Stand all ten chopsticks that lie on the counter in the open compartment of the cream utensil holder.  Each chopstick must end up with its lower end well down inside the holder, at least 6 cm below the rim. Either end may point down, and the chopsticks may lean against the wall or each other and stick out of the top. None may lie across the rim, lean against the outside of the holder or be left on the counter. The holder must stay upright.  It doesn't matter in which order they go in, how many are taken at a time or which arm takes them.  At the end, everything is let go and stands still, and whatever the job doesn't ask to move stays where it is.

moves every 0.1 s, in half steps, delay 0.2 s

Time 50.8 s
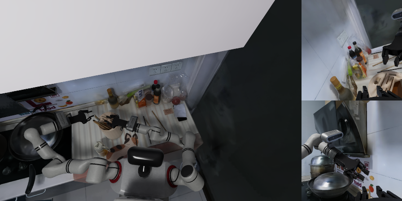C559 R439737356404501529529496596025e571747320 L415737366572546552533543416025e381727288

R633498545503518497500 L595498558504540541500
R633504539500520497500e600482445 L601514549503542542500
R634506535500520497500 L603526544503546542500
R634508529500518497500 L602546534503548542500
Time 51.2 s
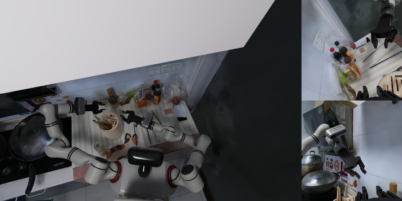C559 R463736364408502539539495592025e589743314 L431738377569564535499549413025e386717307

R636512525501518496500 L605558528503548542500
R636516520501520496500e579440421 L599578514503550540500
R634518518501520496500 L593588505503550537500
R630522517501518496500 L579602497500548534500
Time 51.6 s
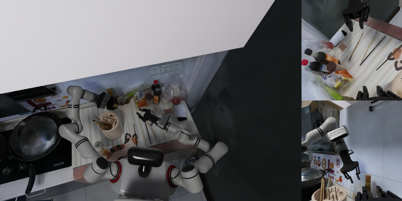C559 R493737370415503552552494585025e609732298 L454751383551585513449542425025e405709329

R629524515501518496500 L575606490500548531500
R627528517501518496500e527426448 L562614483499546530500
R623532518501516496500e517434460 L557618477499548527500
R619530522500516497500 L544616473497544523500
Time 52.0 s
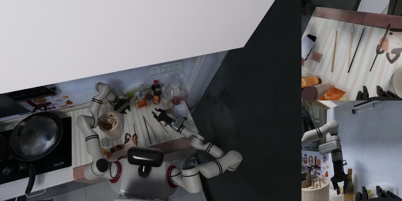C559 R516741372421504561561491579025e618722286 L466771382533594499421528445025e421712337

R609532518501514496500 L537612472496540521500
R586528515500512497500 L525592477497532517500
R565522511501510499500 L524570482497524511500
R537512506 L513540490499512507500
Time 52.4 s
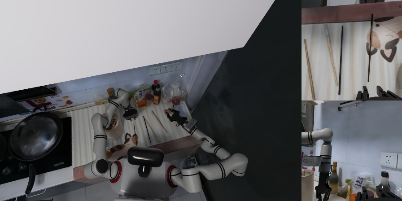C559 R539748377428505569569490572025e620713280 L474794376515598489404511473025e436719340

R518510501 L510520496500506503500
R506502500 L504508501
L504504501
hold
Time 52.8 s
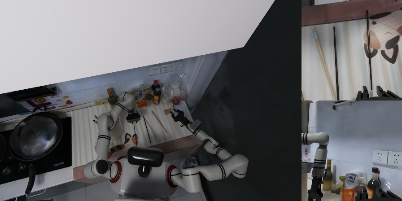C559 R546750378430505572571489570025e620714278 L476802374509599487402507482025e442722340

hold
hold
hold
hold
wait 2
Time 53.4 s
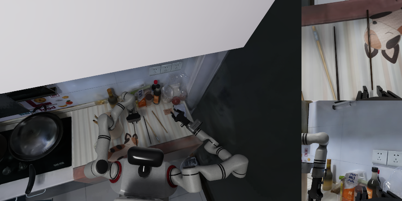C559 R547751378430505572571489570025e620714278 L476802374509599487402507482025e442723340

L493520496
L487542490500498500500
L486548489
L494544492
L500528494
L501516496
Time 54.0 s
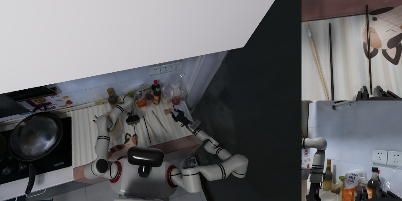C559 R547751378430505572571489570025e620714278 L474810373509599487402507481025e440727339

L501506499
hold
hold
hold
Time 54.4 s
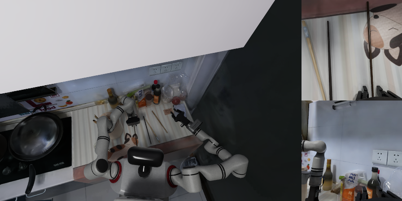C559 R547751378430505572571489570025e620714278 L475812373509599488402507481025e440729339

L499502499500498500494
L499504499500498500494
R494506500494500497500 L499506499500500500489
R490512499489500497500 L500506500499500499489
R484524496480500494500 L501506499499500499491
R479536496473502490500 L504506499500500500493
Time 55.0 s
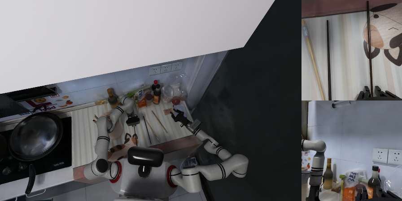C559 R546752378430508571571491570025e620712279 L474813373509599488402507481015e439729338

R473542493469502486500 L506482500500500500495
R470548493467502485500 L503458500501500499495
R469550492466504483500 L499418507506504494500
R467550490466504483500 L493396510507508493500
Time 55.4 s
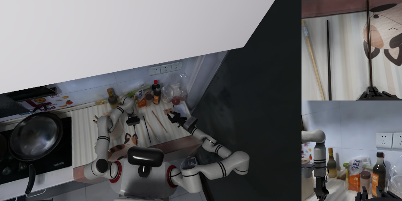C559 R541760376432527569571501570025e619705282 L474811373509599488402507481004e439728339

R466550483465504482500 L484376518516514484500
R465548482466506480500 L480364523523520477504
R459542476466504480500 L460364520528520472500
R458546469463504480500 L456366516534522466500
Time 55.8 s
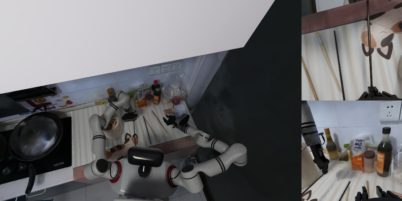C559 R534771373440552560575510565025e614698291 L474789376518598496402517491003e429720338

R455536466466506480500 L441372506540520463500
R453534462465506482500 L435374497544516459500
R457538455463504480500 L424382486547510456500e385538403
R459536453465506482500e444510562 L418388475545506455500e406554393
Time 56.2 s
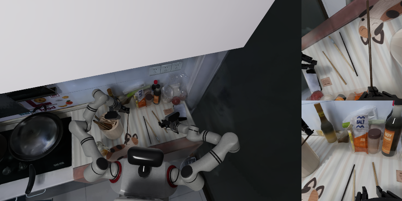C559 R526781367452575546580516558025e605691304 L466760378544588517410541516004e406717329

R460536449466506480500e444522560 L414396462544498459500
R463536446466508480500 L414398456544492462500
R463532446470508482500 L414402451544490467500
R466532446472508480500 L415402449544484473500
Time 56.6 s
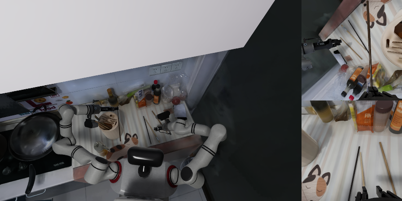C559 R518790357468591525587518546025e590692318 L447732372571556544429558540004e387728305

R470536445473510479500 L415402446547480484500
R469536443473510479500 L414404448549476493500
R472536443479510479500e417530530 L418412452554474506500
R474534446484512479500e419532524 L421420455555472515500
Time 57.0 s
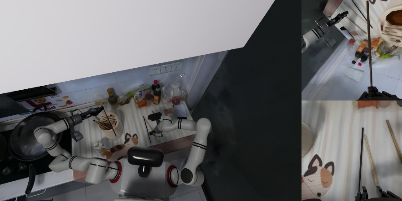C559 R513795348481598511592514537025e576694326 L432713362570529565431553550004e383736289

R477526458489508483500 L441442466544476518500
R480518469493506487500 L458462477534482517500
R491512480496504493500 L475480489520490511500
R497506489 L486492494508494506500
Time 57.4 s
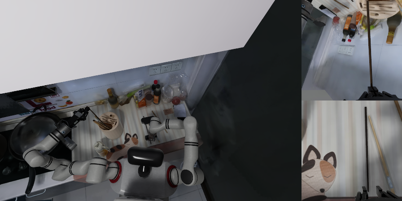C559 R508802339496600501596503526025e561698331 L417698354554507584417523551004e384742280

L494498497
hold
hold
hold
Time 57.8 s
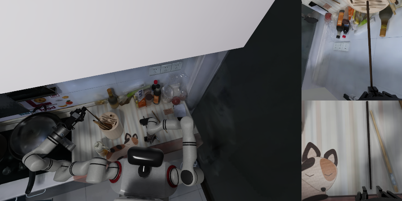C559 R507803337497600500596503526025e558699331 L415697354552505585416519550004e385744279

R503506500 L504516499
R503512500 L507532499
R504522501 L513566499
R507528501 L520594497
R508530503 L524612496
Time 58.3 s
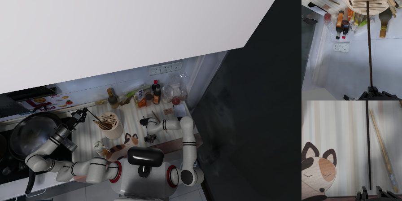C559 R508804337497600500596503526025e558700331 L416702353551505586415518550004e389748279

R506530503e506538506 L525618497
R503524500e506538506 L527616499
R500520497 L527612499
R497512497 L523590497
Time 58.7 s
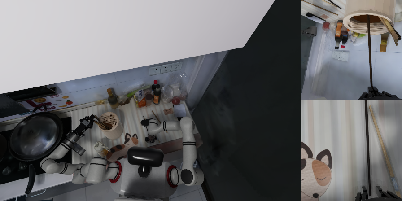C559 R509810338498600500596502526025e559705332 L420724353551505586415517550004e404764278

R499508499 L517570497
R500506500 L511542497
R500504500 L508522497e516506479
Re501514501 L504508499e503500480
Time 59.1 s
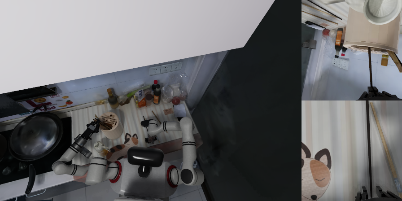C559 R509812338497600500596503526025e559708332 L424740353551505586415518550004e419772276

Re501514501
hold
hold
hold
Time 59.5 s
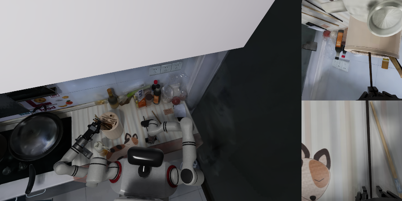C559 R509813338498600500596502526025e560709332 L425742353551506586415519550004e420773274

hold
hold
R500500500501500499494 L500500500500502500522
R500502500501500499494 L500498500500500500523
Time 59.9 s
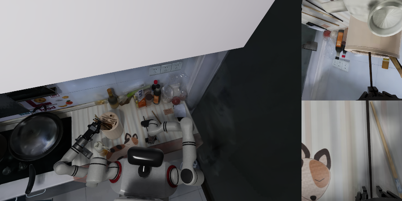C559 R509813338497600500596503526025e560709332 L425742352552505586415519550004e420773274

R499502499500498500489 L500498500500500500516
R501504499499500499489
R501504499499500499491 L500498500
R501506499500500500493 Le499498484
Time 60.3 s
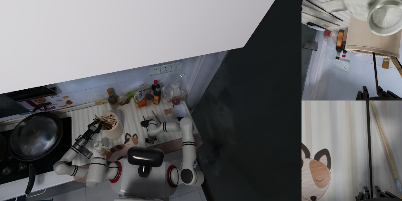C559 R509813338498600500597502526013e559709332 L425742352552505585416519550025e419772273

R503486500500500500495 L507490496499506507500e475490483
R503466500499500501495 L516482490496514513500
R499430504496504513500e548478494 L534466489490526527500
R500408506492508523500e576474489 L551458489485536541500
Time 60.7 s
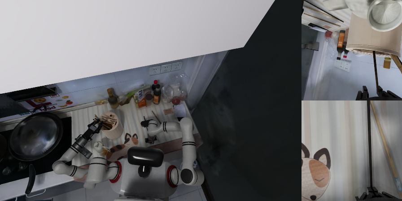C559 R509812338497600499597503526004e561709332 L426741352554507584417518553025e415770273

R503390517483518540500 L565470497485540555500
R496378521476526555504 L572486504485540561500
R492382534473534564500 L568504506486536559500
R485390533470534567500 L564518507489532557500e449386574
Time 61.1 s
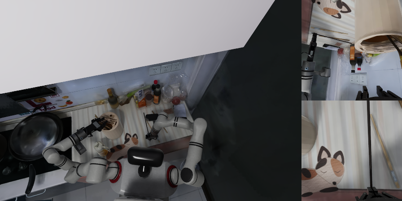C559 R506788339468594489593533515003e579706327 L439734351568538563432499573025e393751283

R476398535470536567500 L558530504492526551500e472400568
R468402538470538567500 L557532503494524548500
R458404545472538565500 L559542497496526544500
R446404548470538564500 L561546493497526542500
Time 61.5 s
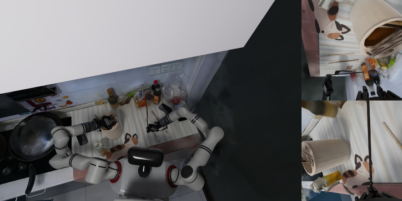C559 R501767346429569486570570487003e595713319 L450739352561564547450486585025e384732296

R434400552470540561500e506584475 L562556486496528541500
R429400557470542558500e496582476 L565562483499530538500
R422402555473540550500 L569572479499530533500
R418402557473540541500 L573576474499532530500
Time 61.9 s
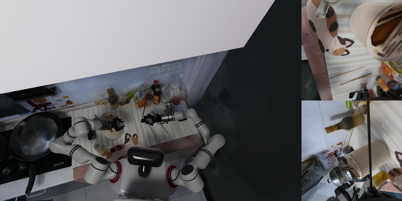C559 R489746357404528501525586456003e599727314 L463751349546583533473478594025e389718312

R414402550475534528500 L578584473497536525500
R410406543476530518500 L582590474497540523500
R411404533479524507500 L585594477499540521500
R412404523477518497500 L588594483499540518500
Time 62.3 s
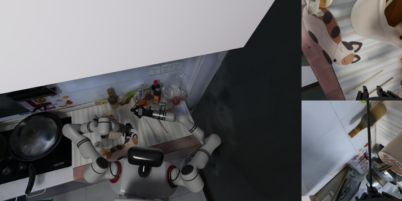C559 R472727369403506525487575435003e594728316 L478769344533592521501478597025e404716328

R414404510476510490500 L588592489501542518500
R415404497476504487500 L589590493504542518500
R409416478469494486500 L591582497507544521500
R404424458463486486500 L591576500510544524500
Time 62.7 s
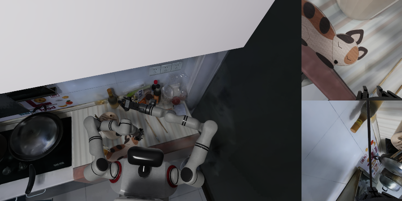C559 R452708373408517534481556419003e578693324 L497791341523597512537481591025e429724337

R402450442456480490500 L586556498516544527500
R399470431455476494500 L579540494518544530500
R397492428452474503500 L569518487521540532500
R394500422453474510500 L561502481526538534500
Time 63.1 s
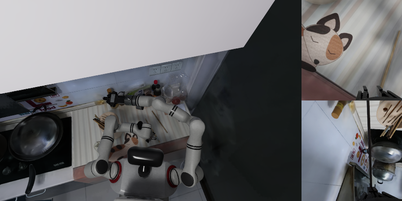C559 R433695366406531516493529405003e556680323 L514804342507598516567484572025e456725336

R411518437460482511500 L542492480524532530500
R428518448469486511500 L528486480520524523500
R458512472480492509500 L513488487513514516500
R476508482492496506500 L506492492506506508500e527476482
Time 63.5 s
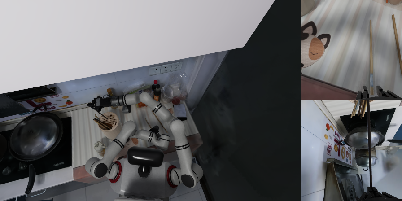C559 R417695355403525497504503400003e538687324 L523804338493595530583489555025e477721328

R490502490 L500496497e511480494
L504496501
hold
hold
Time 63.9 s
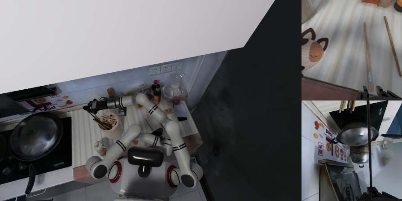C559 R413697352403522493506497400003e533691324 L524803337489594534586491551025e483718324

hold
R503514500 L500504503
R508532500 L500510506500502500500
R517564503 L500520511
R523588506 L500526514500504500500
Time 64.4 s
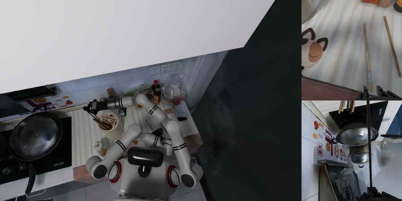C559 R413699351403521493507497400003e535692325 L525803337490594534586491550025e483718324

R527608507 L499528513e499498501
R527614507 L499528513e500496500
R525616503 L500520511
R525612500 L499518507
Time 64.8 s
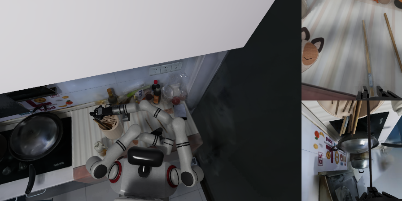C559 R417718351403521493507498400003e544701330 L524809340490594534587491549025e483719325

R520588500 L500514503
R514570500 L500510503
R507540499 L499506501e504486499
R504520499 Le504482499
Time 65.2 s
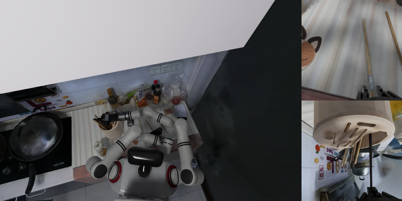C559 R422739352402521493506498400004e550715332 L525812341490594534587491549025e483719324

R501506499
hold
hold
hold
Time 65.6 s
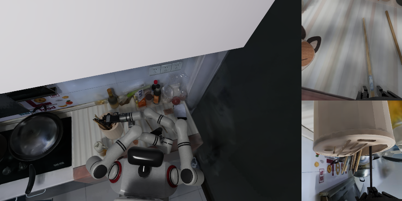C559 R423742352402521493506497400003e550718332 L525812341490594534587491549025e483718324

R499500499500500500523 L499502501500500500494
R499500499500500500523 L499504501500500500494
R500500500500500500516 L500504500500500500489
R500498500 L500506500500500500489
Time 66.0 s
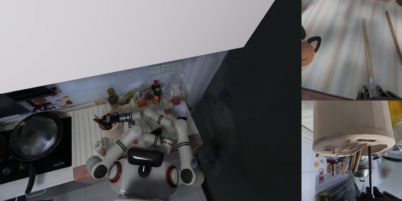C559 R422742351402521493506497400023e550718332 L524812341490594534587491549020e483718324

L500506500500500500491
Re500496500 L500504500500500500493e501496499
L500504500500502500495e503492497
R510498513510500496500 L500494500500500500495
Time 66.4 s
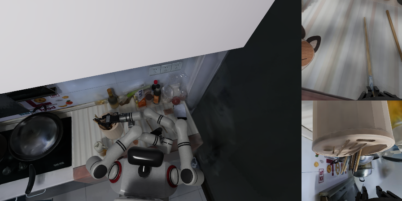C559 R422742351402521493506497400025e551718332 L524813341490594534587491549008e483718324

R521496524521500496500 L499484501501500499495
R544484552540498494500 L490474504500498497495
R560478573551498491500 L483468509497496497504
R578474597559500489500 L466462517496492493500
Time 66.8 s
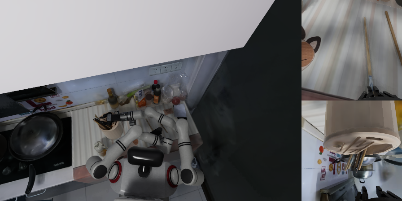C559 R425741354403524495507508401025e552715332 L524811341491594534587490548007e482715325

R585478596562496486500 L453456524494488489500
R596486596559496483500 L435446534493484484500e398452554
R599494587555494482500 L427438537491480477500e373450551
R603508572549492482500 L419426541491478472500
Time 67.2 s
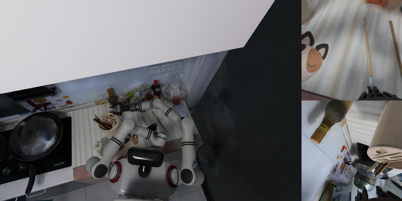C559 R444737375406533506514553417025e559709332 L515801345497596529582486555007e466708334

R605518559542492480500 L417414541491478469500
R602530537535490479500 L417404541493476465500
R598534524532490479500 L418400537494476463500
R593542505527488479500 L421396534497476463500
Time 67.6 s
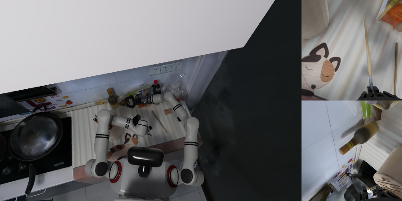C559 R462739387410542512527574438025e564706331 L501786352512596524570475566007e439700338

R592548496523486477500 L424392531497476463500
R588552483520482475500 L427390526499478462500
R585554474520482475500 L426390520501476462500
R582556466517480475500 L426392517501474462500
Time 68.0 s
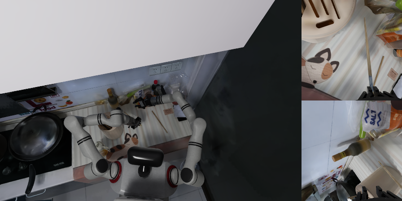C559 R481748387416553512545579458025e573705330 L486764358535590525551460576007e406693326

R585560466516478473500 L426390514501474462500
R582562460514474472500 L424394511503472460500
R579564455513472470500 L424398509501472459500
R579566455511470466500 L414406504499468456500
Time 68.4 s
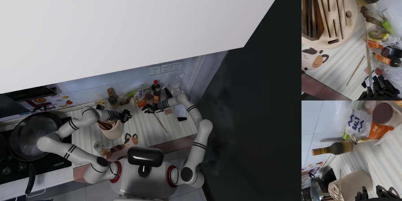C559 R497760379426567506565573478025e581703327 L473739361555576534524446581007e387690301

R581568456513468465500 L407412500497464455500
R581570459513462462500 L401422495493460451500
R581572462511460460500 L400424490493458448500
R573570469510462459500 L398442486487456448500
